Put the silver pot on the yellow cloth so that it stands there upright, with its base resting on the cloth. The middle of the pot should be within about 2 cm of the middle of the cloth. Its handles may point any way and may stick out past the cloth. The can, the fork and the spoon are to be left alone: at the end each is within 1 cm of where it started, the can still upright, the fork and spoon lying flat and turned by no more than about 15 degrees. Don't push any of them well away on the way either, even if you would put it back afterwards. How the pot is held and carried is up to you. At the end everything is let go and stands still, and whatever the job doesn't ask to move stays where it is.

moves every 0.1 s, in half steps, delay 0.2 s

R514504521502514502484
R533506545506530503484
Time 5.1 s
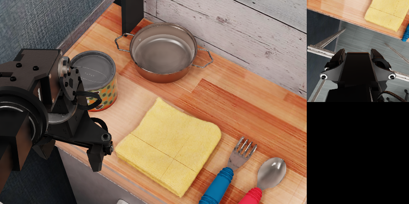C557 R475627312502600500404502529056

R550510571507546507491
R565514588509560509500
R576518595509566509500
R578518599509568511500
R581520600509566511500
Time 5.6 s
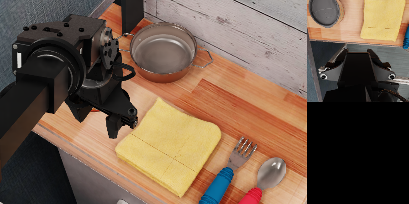C557 R484629327498600504417496555040

R580522598509566509500
R571530587509560509500
R560540574507552509500
R543542546504530504500
R529540525502510500500
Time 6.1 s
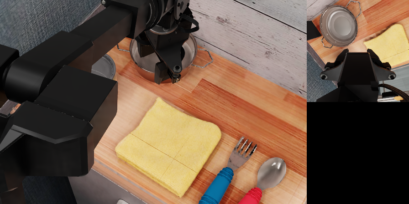C557 R501636353493599514463484591040

R515522511
R511504507
R510498503
R510498503
R508498503
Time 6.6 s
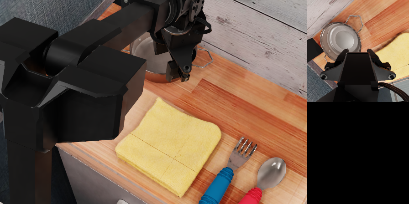C557 R504641356493599514466484593040

R508498503
R506500501
R504498502
hold
hold
hold
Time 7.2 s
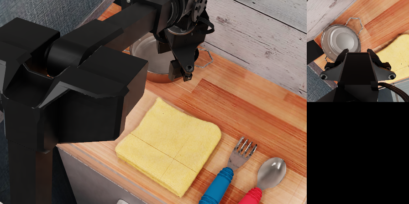C557 R505641356494599515467483593040

hold
R502516496498500500500
R499532490
R499542488496500502500
R499546490
R497540490
R495532492
R497518494496500502460
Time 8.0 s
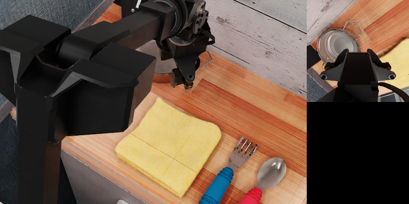C557 R506648356494598517469482594040

R497508494496498500460
R497504494498498500475
R497504494498498500494
R497502494498498500495
R497502494498498500495
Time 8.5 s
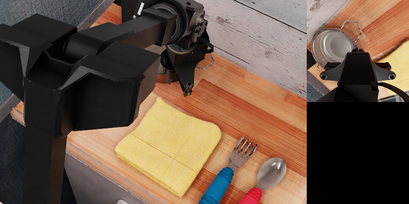C557 R505650356493598516470482594006

R500480502500500500495
R501456510504498498495
R503444508
R503440506
R503438508
R504444504504500498495
R504464504
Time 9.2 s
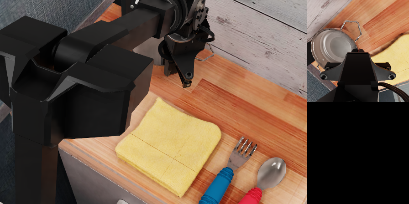C557 R505641356492599515468483593006

R504480504
R504490504
R504492502
R504490502
R504492502
R502492504
R500494502
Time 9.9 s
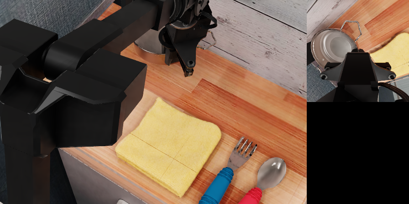C557 R505638356492598516468482593006

hold
hold
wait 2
R500500484
R498500464
R502498443498502500495
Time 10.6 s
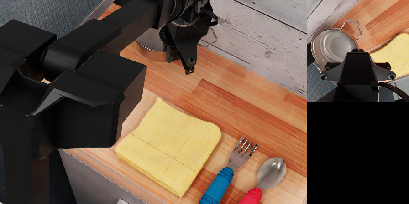C557 R505636356493598517468482593006

R501502430
R501500415
R502500405
R500502401
R500502401498502502495
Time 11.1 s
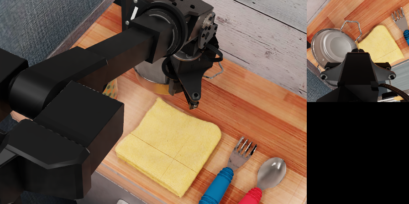C557 R506636339493599514469484594006

R502522421
R502540439
R498550464
R498550482
R497540494
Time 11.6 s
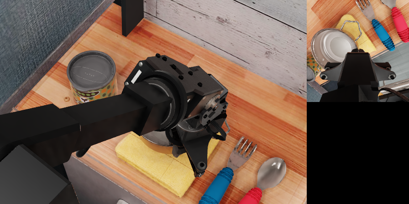C557 R507641320494599515469484594006

R493532493
R496518496
R498510496
R496508496
R498506498
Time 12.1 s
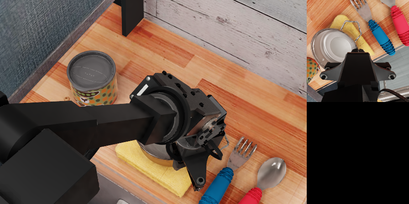C557 R507646320494599515470483594006

R498506498
R496506498
R498504496
R498504498
hold
hold
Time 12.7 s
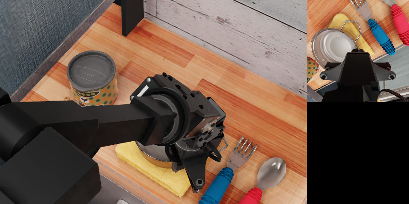C557 R507646319493599515470484594006

hold
hold
R500500500500500500514
R500500500500500500514
R500500500500500500510
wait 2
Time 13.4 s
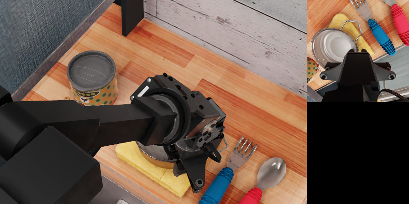C557 R507646319493599515470483594017

hold
hold
R505472506502500498538
R507444509504498496538
R509422509506500495524
R511408507506502495506
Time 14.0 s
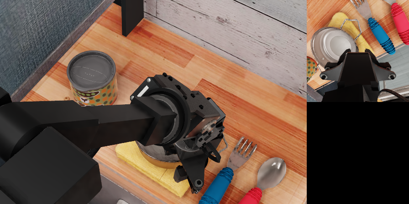C557 R506644319492599514469484594050

R514416501
R518426500
R514456501
R508482501
R504494500
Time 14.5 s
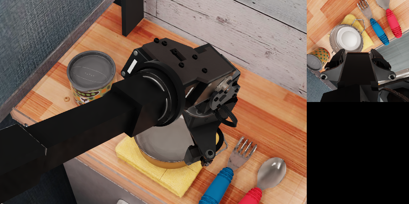C557 R508627320492598516468482593055

R504496500
R504496500
R502496500
R500496500
hold
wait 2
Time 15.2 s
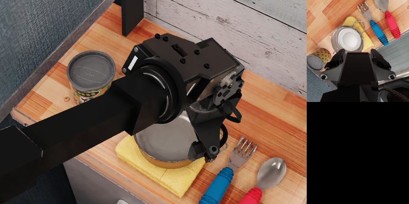C557 R509626320493598517469482593055

hold
hold
hold
hold
hold
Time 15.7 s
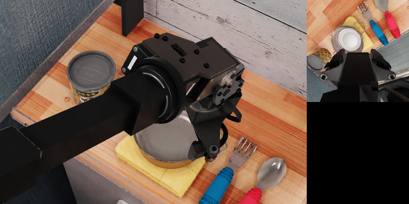C557 R509626320493598517469482593055

hold
hold
hold
hold
hold
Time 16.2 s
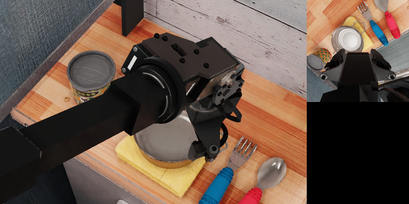C557 R509626320493598517469482593055

done
